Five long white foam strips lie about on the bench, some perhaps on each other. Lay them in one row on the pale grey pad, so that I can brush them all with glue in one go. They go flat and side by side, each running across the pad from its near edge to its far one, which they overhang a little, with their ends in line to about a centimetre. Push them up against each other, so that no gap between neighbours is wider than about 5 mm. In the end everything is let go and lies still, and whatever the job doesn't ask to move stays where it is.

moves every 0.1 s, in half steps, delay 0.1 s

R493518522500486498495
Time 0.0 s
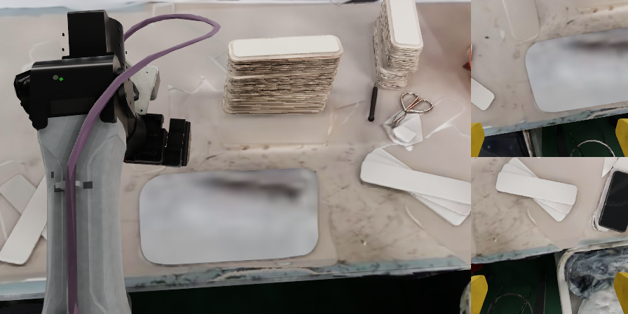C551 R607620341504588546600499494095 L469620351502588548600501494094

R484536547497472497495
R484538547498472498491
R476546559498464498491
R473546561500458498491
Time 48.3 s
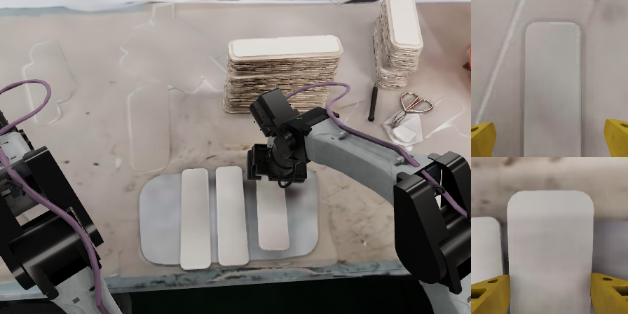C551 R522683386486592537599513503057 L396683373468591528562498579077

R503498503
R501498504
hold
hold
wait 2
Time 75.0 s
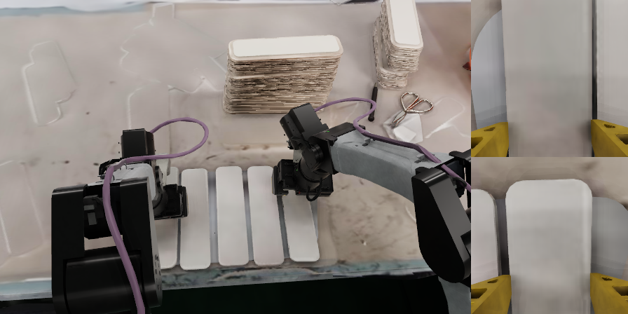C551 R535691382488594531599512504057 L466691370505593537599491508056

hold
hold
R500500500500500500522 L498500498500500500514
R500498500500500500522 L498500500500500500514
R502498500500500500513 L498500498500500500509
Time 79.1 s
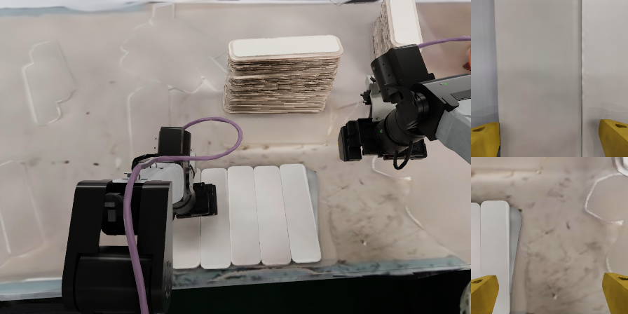C551 R565650375497590544600501506078 L479691370506593537599491507070

R503488497 L495504497
R503488497 L495504497
R503488497 L495504495
R503488497 L495504497
R503488497 L495504497
R503490497 L495504495
R503492497 L495506495
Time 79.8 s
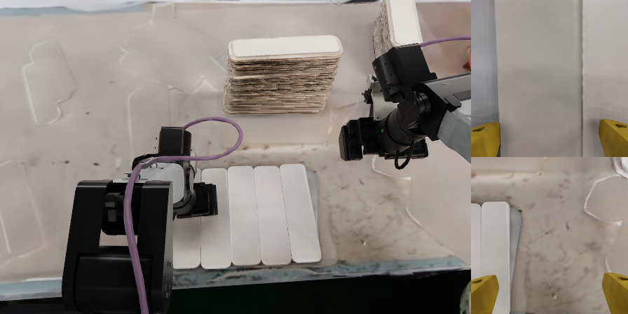C551 R565649375497590544600501506078 L479691370506593537599491507070

L495504497
L495504497
R500504498 L495504495
L495506495
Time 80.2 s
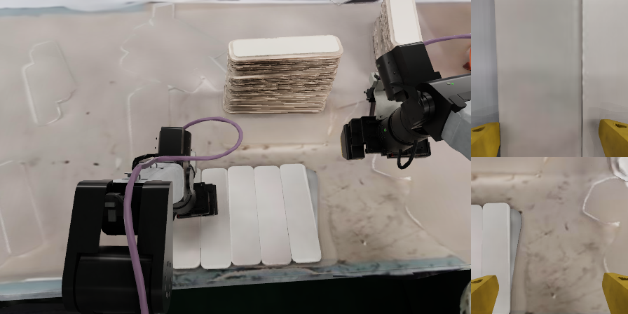C551 R565648375496589545600501506078 L479691370506593537599491507070

L495504497
L495506495
L495506495
L495506495
L487504497498496502525
L479504496498492502525
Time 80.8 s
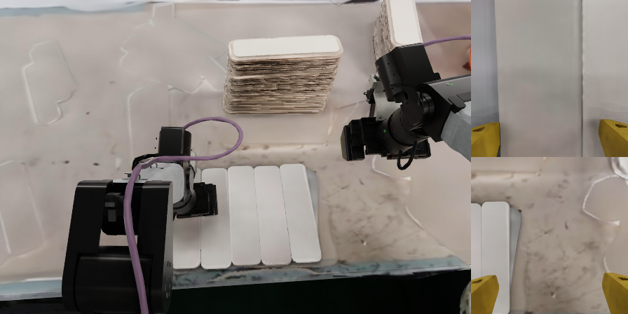C551 R565648374497589545600501506078 L479691370506593537599490507075

L469496499500490502513
L463492498502488502500
L462464504511488502500
L467438509519490502500
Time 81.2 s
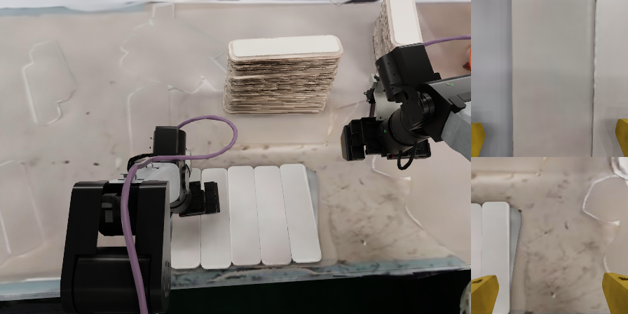C551 R565648374497589545600501506078 L476690371505592538599490510094

L480410513527494502500
L486398511531496503500
L498394502517498504500
L507396494504500507500
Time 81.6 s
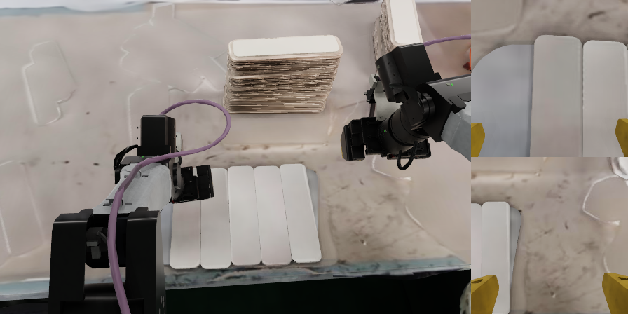C551 R565648374497589545600501506078 L474675374504585552599489511094

L528400486492500508500
L545412472484500510500
L560428456478500511500
L563438449476498511500
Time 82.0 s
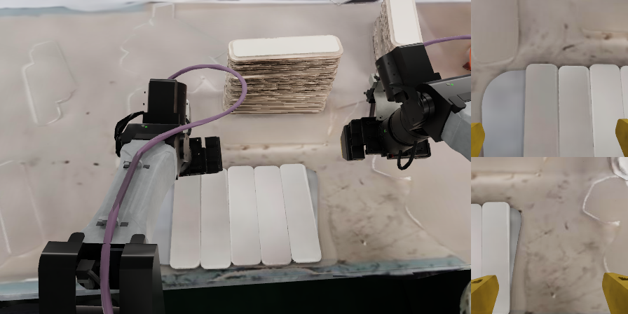C551 R565648374497589545600501506078 L480656376503583555599492507094

L564446445476496513500
L564452447476494513500
L536480459478492511500
L504510472480490511500
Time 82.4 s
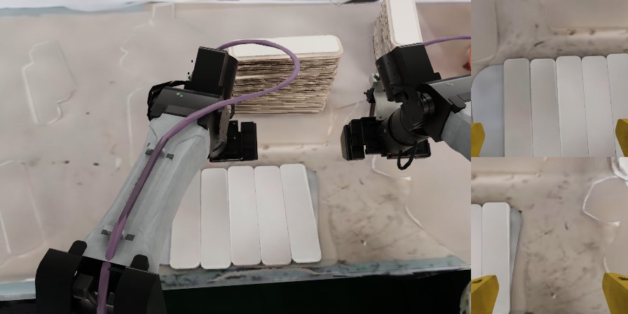C551 R565648375496589545600501506078 L495642371503585552600495503094

L481532480482488510500
L477532489486490509500
L482524494489492506500
L485524497491494506500
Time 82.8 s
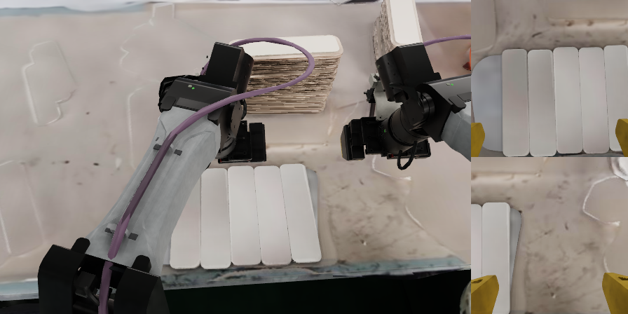C551 R565648375496589545600501506078 L496642368500588548600497505094

L485522497491494506500
L487522499493494506500
L487522499493494506500
L488522501493494506500
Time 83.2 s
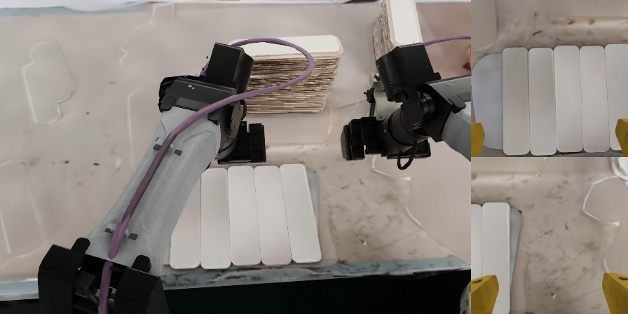C551 R565648375496589545600501506078 L496642368500588547600498505094

L488522501493496506500
L488522501493496506500
L488522501493496506500
L487522499493496506500
L488522501493496506500
L488522501493496506500
L488522501493496506500
L488522501493496506500
L488522501493496506500
L489520498493496506500
L491516498495498505500
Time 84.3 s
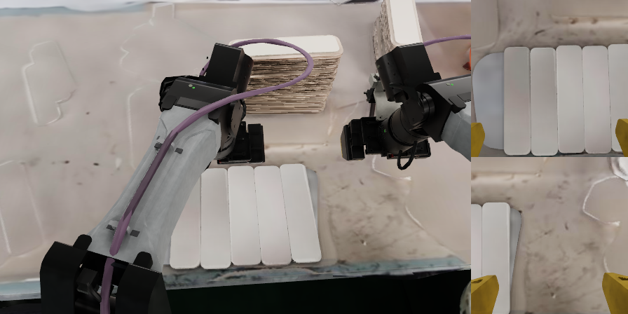C551 R565648375496589545600501506078 L495643368498589546600499507094

L495510495
L495508495
L497508495
L497508495
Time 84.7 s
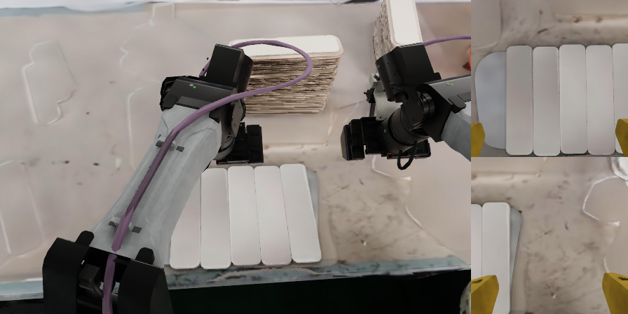C551 R565648375496589545600501506078 L495644368497589546600500507094

L497508497
L497508497
L497508495
L497508497
L497508497
L497508497
L497508497
L497508497
L497506497
L499504496
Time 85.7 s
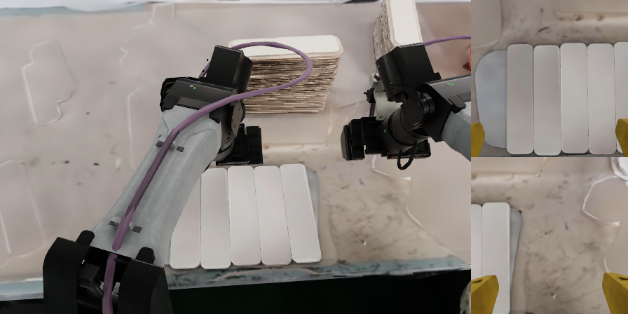C551 R565648375496589545600501506078 L494644368496589545600500507094

done
